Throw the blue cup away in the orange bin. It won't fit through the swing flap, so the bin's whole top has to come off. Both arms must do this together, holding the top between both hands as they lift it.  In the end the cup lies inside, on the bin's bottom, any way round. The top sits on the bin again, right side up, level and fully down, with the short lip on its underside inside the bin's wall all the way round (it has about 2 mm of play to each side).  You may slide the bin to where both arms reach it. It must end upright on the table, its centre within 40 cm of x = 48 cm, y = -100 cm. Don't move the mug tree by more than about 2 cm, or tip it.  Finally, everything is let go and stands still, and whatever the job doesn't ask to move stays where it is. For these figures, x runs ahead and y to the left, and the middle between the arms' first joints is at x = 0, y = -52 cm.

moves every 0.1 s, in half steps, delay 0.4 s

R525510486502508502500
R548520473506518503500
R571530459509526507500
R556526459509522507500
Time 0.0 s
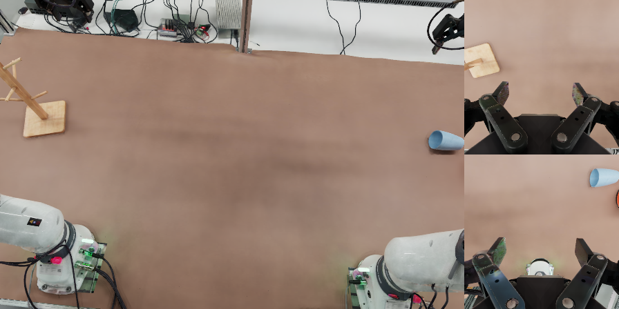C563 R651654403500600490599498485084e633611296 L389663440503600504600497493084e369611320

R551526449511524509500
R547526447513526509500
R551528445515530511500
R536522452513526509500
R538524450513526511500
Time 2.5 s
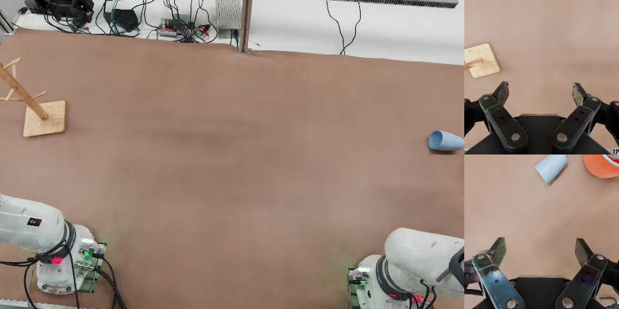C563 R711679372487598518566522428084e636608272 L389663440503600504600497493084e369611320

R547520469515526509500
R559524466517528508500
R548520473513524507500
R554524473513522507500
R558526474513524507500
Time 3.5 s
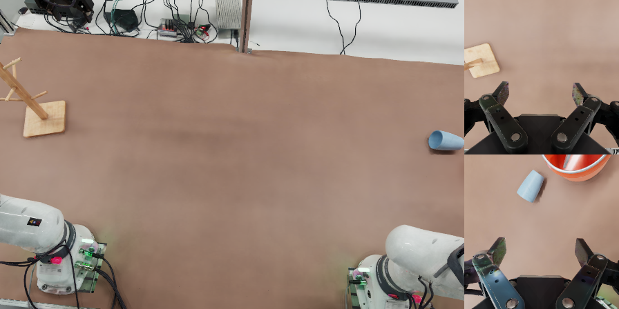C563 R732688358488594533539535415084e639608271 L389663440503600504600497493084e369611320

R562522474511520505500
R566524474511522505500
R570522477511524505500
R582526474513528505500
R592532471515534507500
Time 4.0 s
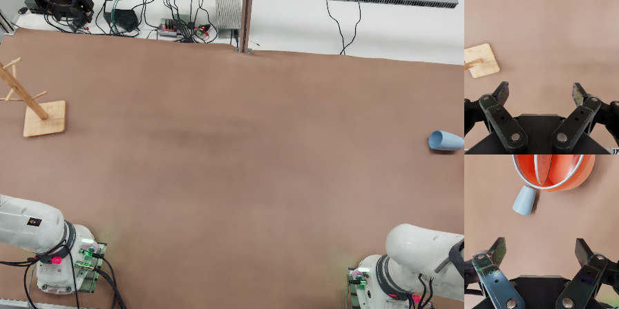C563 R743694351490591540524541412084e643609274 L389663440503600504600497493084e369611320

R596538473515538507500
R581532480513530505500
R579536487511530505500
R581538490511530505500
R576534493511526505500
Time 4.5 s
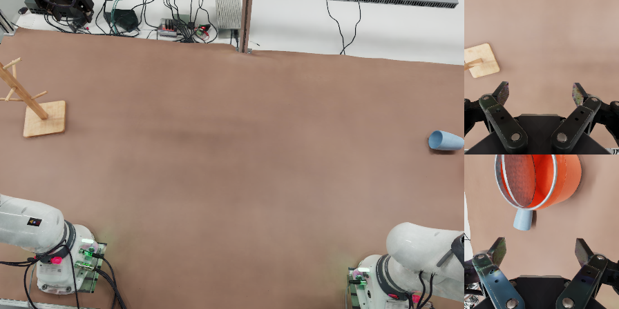C563 R755700345494587549505549413084e648610279 L389663440503600504600497493084e369611320

R580544495508524503500
R584550498508522503500
R591558502508524503500
R572544501506516501500
R571550509506518501500
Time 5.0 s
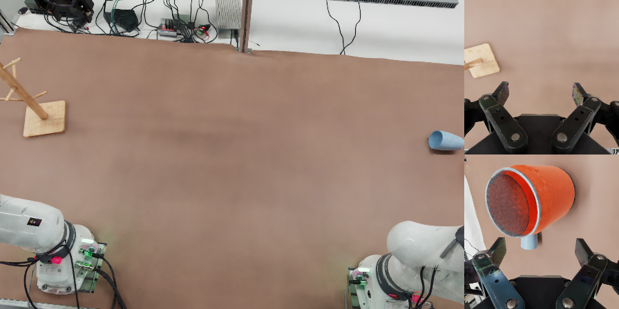C563 R767708342499584555487554417084e655613287 L389663440503600504600497493084e369611320

R570552520508520501500
R573560525510524503500
R560548520508518501500
R560554522508520501500
R563556528510524503500
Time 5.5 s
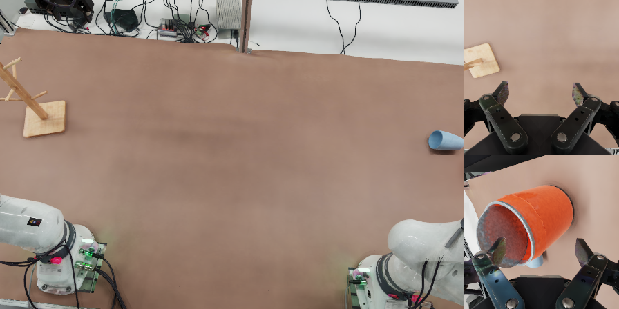C563 R778718342504581558474557422084e664618296 L389663440503600504600497493084e369611320

R565562534510526503500
R553548527508520503500
R555552531509524505500
R557554535511530505500
R560558539513534507500
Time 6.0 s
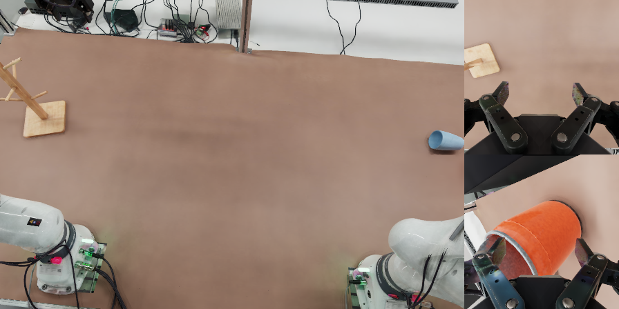C563 R786730346510579561462560429084e672625302 L389663440503600504600497493084e369611320

R556568545511518507500
R553572549509502505500
R550562545506494503500
R545562554506480503500
R540562561506468501500
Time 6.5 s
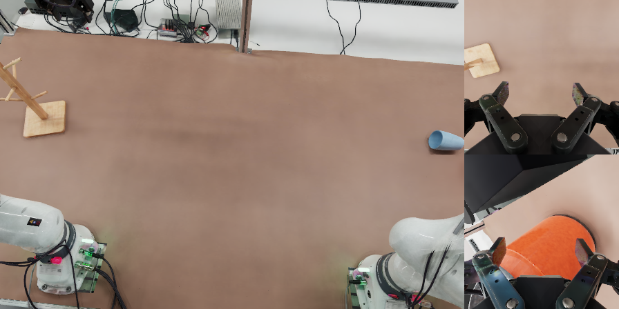C563 R793741351516576563452562438084e679633308 L389663440503600504600497493084e369611320

R533548551506470499500
R529552550504462500500
R523554548502458500500
R518540541502464500500
R518538539500466498500
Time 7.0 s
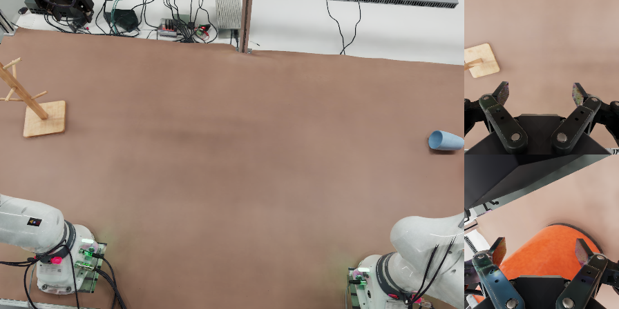C563 R798754360507575566457562434084e689646311 L389663440503600504600497493084e369611320

R511534535500466498500
R507526533500468498500
R505522532502472500500
R504518526502476500500
R502514520502478500500
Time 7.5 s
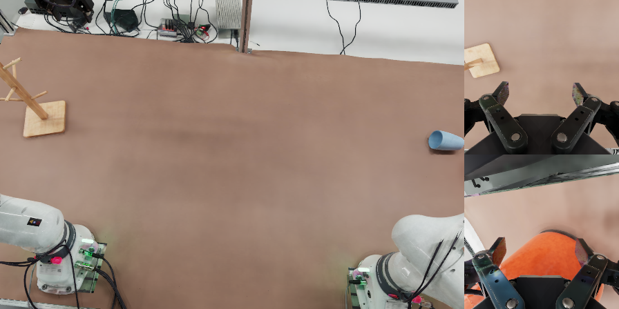C563 R799763368493575566472562427084e697660312 L389663440503600504600497493084e369611320

R501510516500480500500
R501508514500482500500
R500508516500482500500
R500508516502484500500
R501506510502488500500
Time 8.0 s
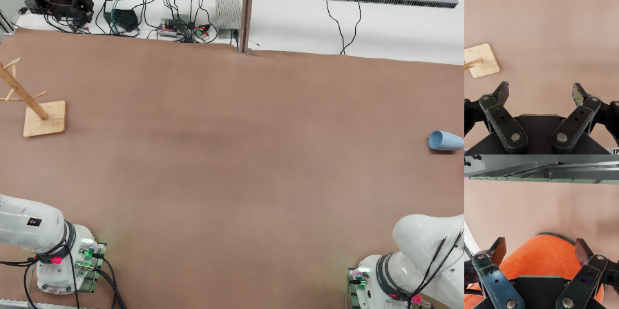C563 R799767373484575565482562424084e700669311 L389663440503600504600497493084e369611320

R502502504500490500500
R502498500500492500500
R502496498
R500494498
R500496498
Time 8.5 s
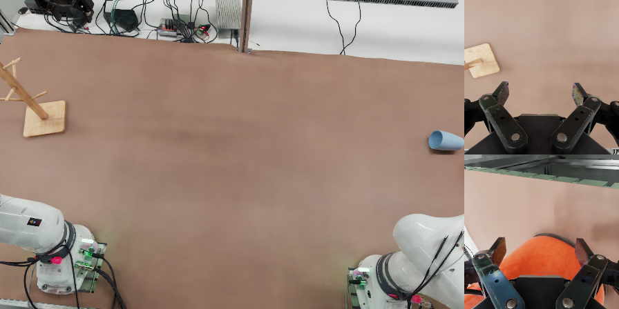C563 R799769375480575564487562423084e702674311 L389663440503600504600497493084e369611320

hold
hold
hold
hold
hold
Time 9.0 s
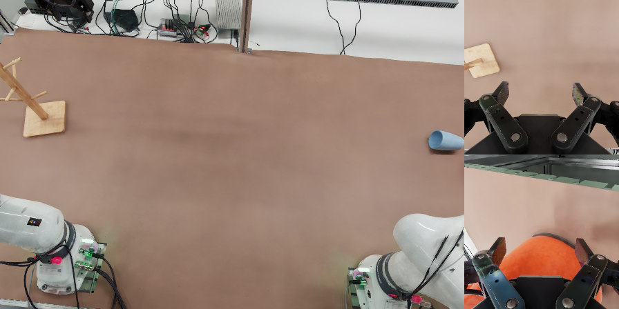C563 R799768375479575563489562423084e703675310 L389663440503600504600497493084e369611320

hold
hold
hold
hold
R489498507500496500500
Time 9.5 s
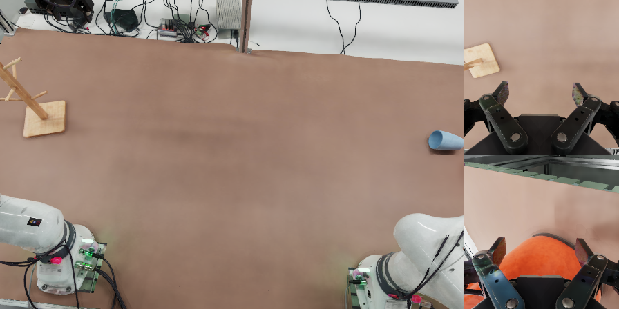C563 R799768375478574563490563423084e703676309 L389663440503600504600497493084e369611320

R477498516500488500500
R466498521498482500500
R462498524498480500500
R457500514492480503500
R452502502487482507500
R445504493481482510500
R434504486473482515500
R422504479468480519500
R413504476462480520500
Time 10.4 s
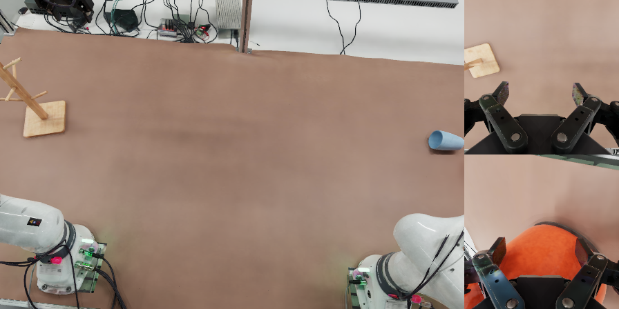C563 R792767378470575559497561421084e703676310 L389663440503600504600497493084e369611320

R405502471460478520500
R401502469458478520500
R425500475469486515500
R423496473469488515500
R417494468469490515500
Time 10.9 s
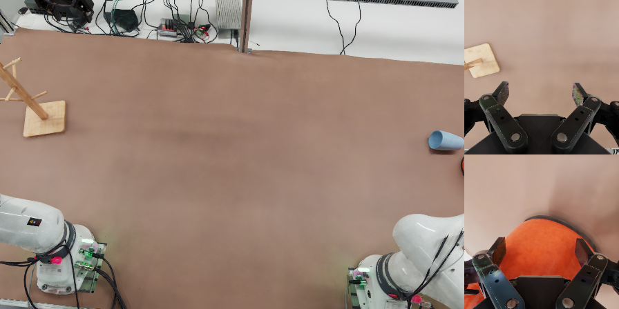C563 R780767374455579541502547412084e701676313 L389663440503600504600497493084e369611320

R412492464469490517500
R400492465467490517500
R390490464468492519500
R390486466468492519500
R384484467470494519500
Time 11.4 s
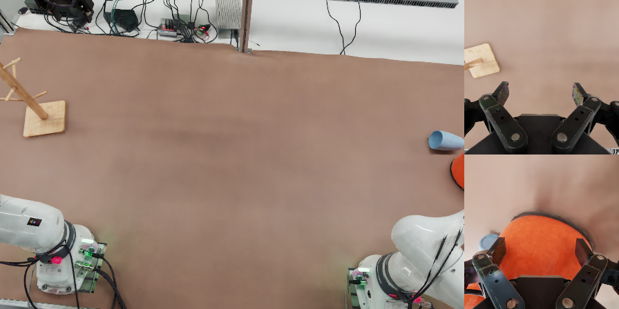C563 R767768371445581521508530405084e698675317 L389663440503600504600497493084e369611320

R382484465469496517500
R384484467473498517500
R380484465477502514500
R376484465483504512500
R378484465489506509500
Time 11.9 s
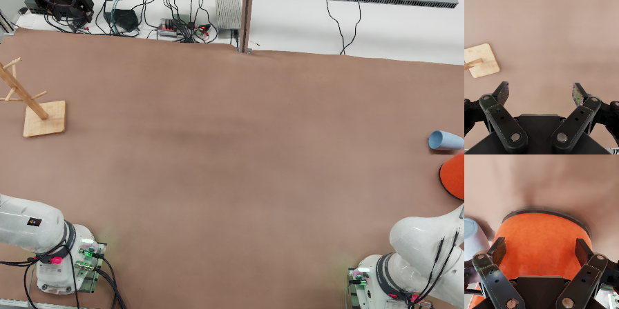C563 R752768367436577502512513402084e693671323 L389663440503600504600497493084e369611320

R383484469491506507500
R391484472492506505500
R401486475494506503500
R414488480496506500500
R430488482498506500500
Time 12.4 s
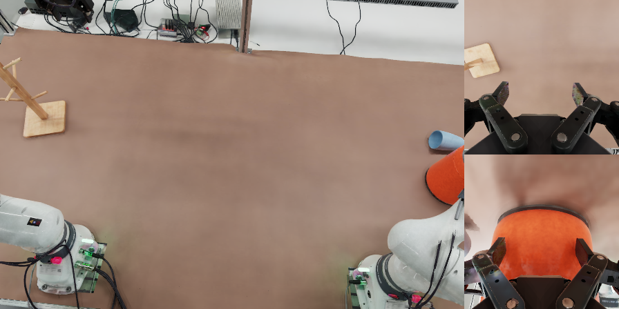C563 R736767363431572494513504401084e686663328 L389663440503600504600497493084e369611320

R436490484
R442492485
R449492487498504500500
R451492489
R451494489
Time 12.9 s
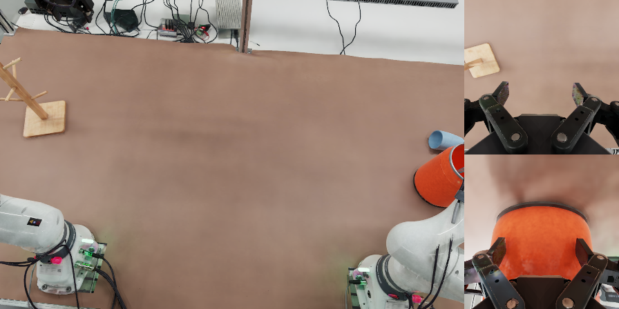C563 R725766361430571493512501401084e679655330 L389663440503600504600497493084e369611320

R451496489496504500500
R451496489
R457496490
R463496491
R467496491
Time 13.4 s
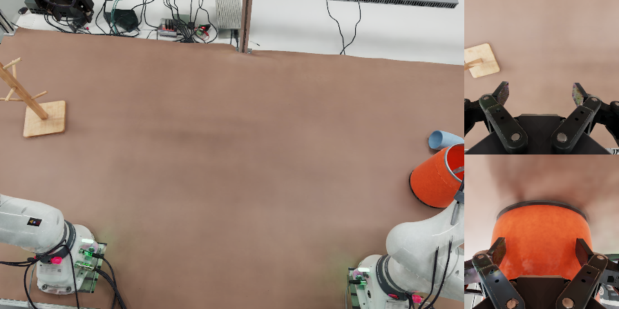C563 R721766361429570492511501401084e677652330 L389663440503600504600497493084e369611320

R469496491
R471496491
R471496491
R473496490
R479500490
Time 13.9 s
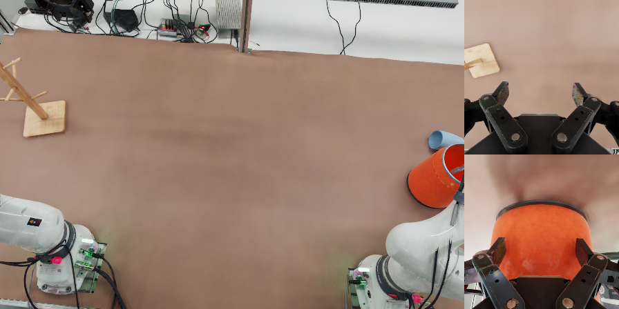C563 R719766360429570492512500401084e676650330 L389663440503600504600497493084e369611320

R489502489
R497504492
R501506494
R504508498
R504506500
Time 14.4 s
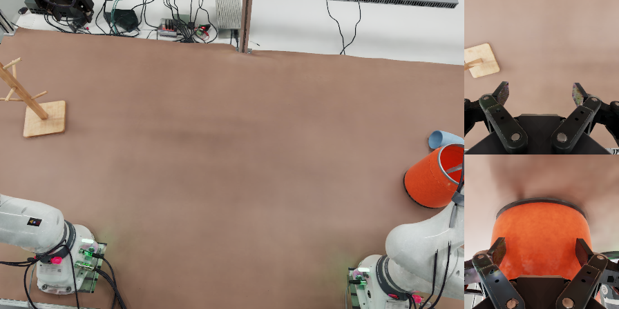C563 R716764360430571492510499401084e673648330 L389663440503600504600497493084e369611320

R504506500
R504506502
R506506501
R506506501
R506506501
R504504502
R504504504
R505502506
R505500506
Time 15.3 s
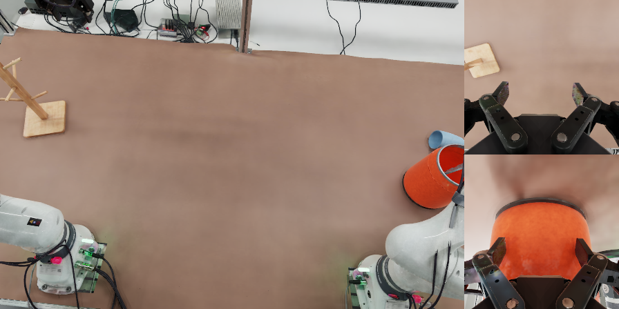C563 R715765359429570493509499400084e673647330 L389663440503600504600497493084e369611320

R505500506
R505498506
R503498506
R503496506
R502496504
hold
